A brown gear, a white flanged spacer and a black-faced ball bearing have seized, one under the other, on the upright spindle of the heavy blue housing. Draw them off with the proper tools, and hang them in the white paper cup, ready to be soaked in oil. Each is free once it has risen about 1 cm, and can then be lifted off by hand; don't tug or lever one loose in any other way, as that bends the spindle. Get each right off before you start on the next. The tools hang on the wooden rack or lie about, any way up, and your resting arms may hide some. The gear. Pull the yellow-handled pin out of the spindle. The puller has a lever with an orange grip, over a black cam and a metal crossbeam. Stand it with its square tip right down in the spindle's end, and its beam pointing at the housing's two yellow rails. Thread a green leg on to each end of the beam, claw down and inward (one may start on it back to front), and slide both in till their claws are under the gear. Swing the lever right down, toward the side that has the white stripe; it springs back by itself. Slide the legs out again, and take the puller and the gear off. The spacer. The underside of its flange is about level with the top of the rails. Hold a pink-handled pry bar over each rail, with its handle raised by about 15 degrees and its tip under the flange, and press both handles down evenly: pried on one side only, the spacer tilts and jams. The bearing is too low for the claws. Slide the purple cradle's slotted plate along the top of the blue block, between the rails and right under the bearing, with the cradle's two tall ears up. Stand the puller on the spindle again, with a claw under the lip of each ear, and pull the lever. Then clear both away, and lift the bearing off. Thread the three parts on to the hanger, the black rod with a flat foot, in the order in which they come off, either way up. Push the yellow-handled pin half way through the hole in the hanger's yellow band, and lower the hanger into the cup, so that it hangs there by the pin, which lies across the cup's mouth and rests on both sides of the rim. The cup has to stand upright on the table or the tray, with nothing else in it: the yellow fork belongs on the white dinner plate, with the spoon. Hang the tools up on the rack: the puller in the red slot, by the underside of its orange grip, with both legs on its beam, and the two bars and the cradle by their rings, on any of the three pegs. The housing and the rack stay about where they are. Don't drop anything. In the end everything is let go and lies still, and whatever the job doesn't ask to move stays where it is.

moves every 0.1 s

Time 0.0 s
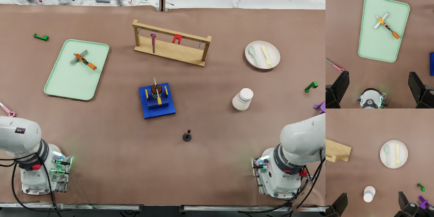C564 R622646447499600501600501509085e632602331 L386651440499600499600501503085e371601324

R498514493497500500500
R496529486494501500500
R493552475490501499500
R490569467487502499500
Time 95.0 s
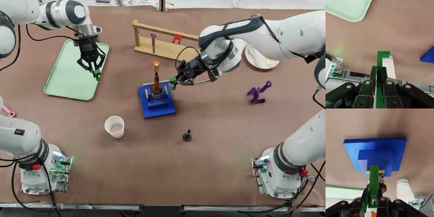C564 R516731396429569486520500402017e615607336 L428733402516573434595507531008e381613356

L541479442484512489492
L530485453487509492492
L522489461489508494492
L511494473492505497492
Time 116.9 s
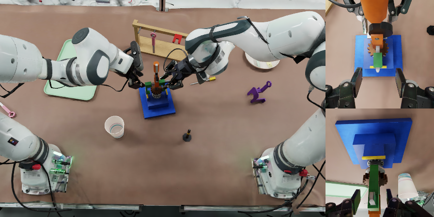C564 R503731394428569486520501402046e610609340 L482719387549587510519500402051e381601314

L508533505
L511533507
L515531505
L514520504
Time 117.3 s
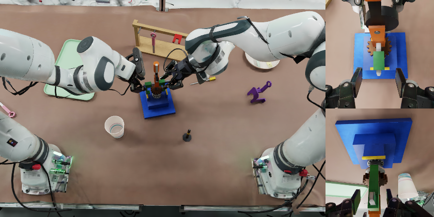C564 R503731394428569486520501402046e610609340 L484727388548587511519502402051e385602321

L511512503
L507504503
L504500502
L503499501
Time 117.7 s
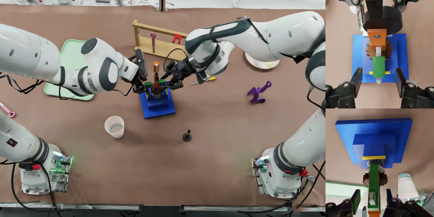C564 R503731394429569486520501402046e610609340 L486730389548587511519501402051e388603325

L502499501
hold
hold
hold
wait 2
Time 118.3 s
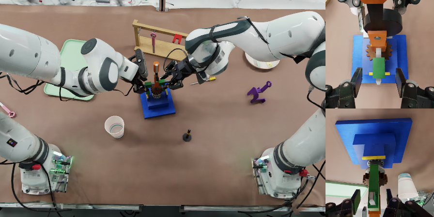C564 R503731394429569486520501402046e610609340 L486729389549586511520501402051e388603325

hold
hold
L499501502
hold
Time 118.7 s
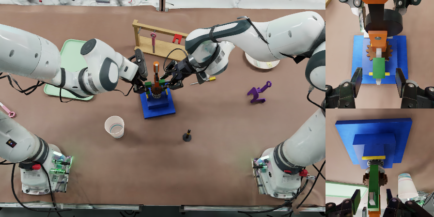C564 R503731394429569486520501402046e610609340 L486729389549586511521501402051e388603325

hold
hold
hold
L501500500499501500460
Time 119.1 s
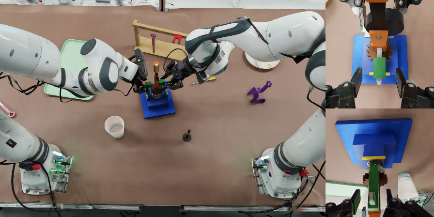C564 R503731394429569486520501402046e610609340 L486729389549586511521501402050e388603325

L501500500499500500460
L500500500499500500460
L500501499499501500466
L500500499500501500481
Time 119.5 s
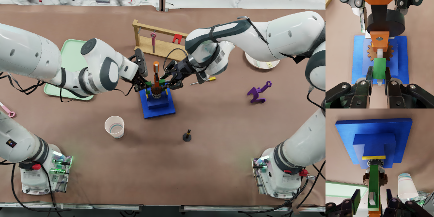C564 R503731394428569486520501402046e610609340 L486729389550586511521501402017e388603325

L500500499500501500483
L500500498499500500483
L500500498499500500483
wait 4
L503500499
L506500500
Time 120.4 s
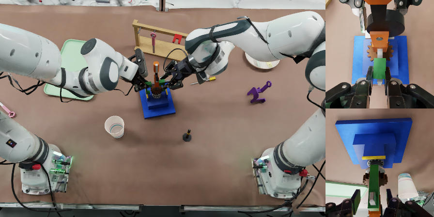C564 R503731394428568486520501402046e610609340 L486729389550586511520501402017e388603325

L506500500
L507501501
L508501501
L507500501
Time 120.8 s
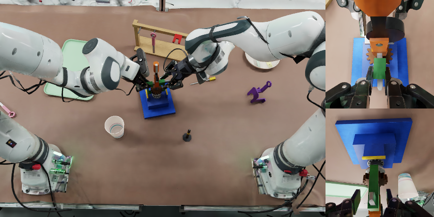C564 R503731394428568486520501402046e610609340 L488729390550586511520500402017e389603326

L508500501
L509501501
L507501501
L505501501
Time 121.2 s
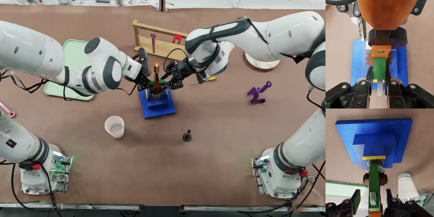C564 R503731394428569486520501402046e610609340 L490729390550586510520500402017e389604327

L503501500
L503501500
L503501500
L503501500
L503501500
L503501500
L503501500
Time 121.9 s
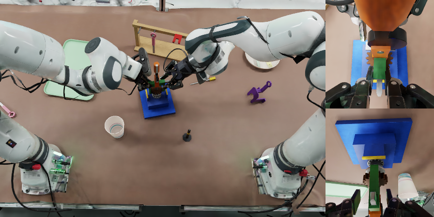C564 R503731394428569486520501402046e610609340 L490729390550586510521500402017e389604328

L503501500
L503501500
L503501500
L503501500
L503501500
L503501500
L503501500
L503501500
R508493502 L503501500501500501524
R516485503 L503501500501500501524
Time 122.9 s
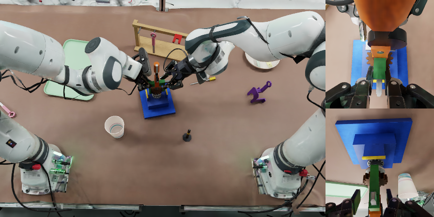C564 R503731394429569486520501402046e610609340 L490729390550586510520500402021e390604328

R524477505 L503501500500500501524
R531469505 L502501500500500501515
R533466502
R534468497
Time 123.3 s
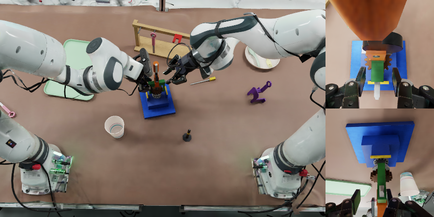C564 R508726398428569487519501402046e613607337 L491730389550586510520500402041e390604328

R528476492 L493489500
R522484489 L487479499
R516491488 L481467498
R513494489 L476457495
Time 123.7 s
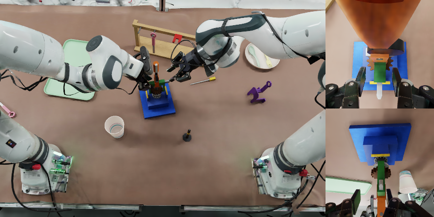C564 R511722398428569487519502402046e615606334 L491726391550586510520500402041e388603326

R512495490 L463452504496491503500
R512494490 L449453514491482507500
R511494491 L439462528486470511500
R511494491 L435471538482463514500
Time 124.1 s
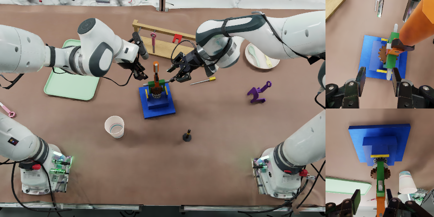C564 R511722398428569487519502402046e615606334 L482714397543590511539492408041e381601318

R511494491 L449477536480458515472
R511494491 L467479532478457515472
R511494491 L487479524478456515474
R511493492 L501480520478457515490
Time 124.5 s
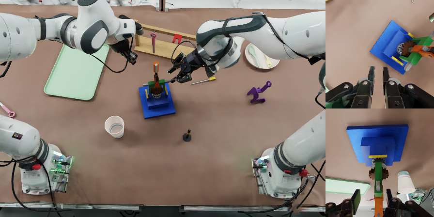C564 R512722397428569486520501402046e616605333 L471707406525597507577485437013e381601319

R509493495 L513483518477457515500
R506495497 L519485518476457514500
R503497498 L533486512476458514500
L544486506477459513500
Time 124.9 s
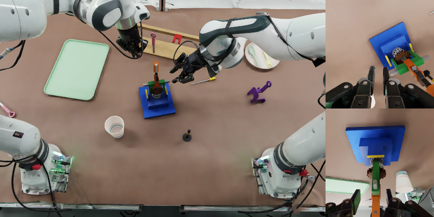C564 R514721396429569486520501402046e617604331 L476702409512599495596487475013e385603331

L552487497479464512500
L555488491482469511500
L545490484487478509500
L533491480491485507500
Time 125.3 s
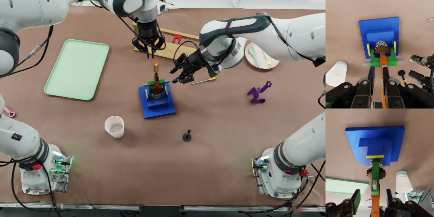C564 R514721395429569486520501402046e617604331 L493700406507597479599496514013e394611348

L518492477495492505500
L506491475497497504500
L498491481499499503500
L495491487499500503500
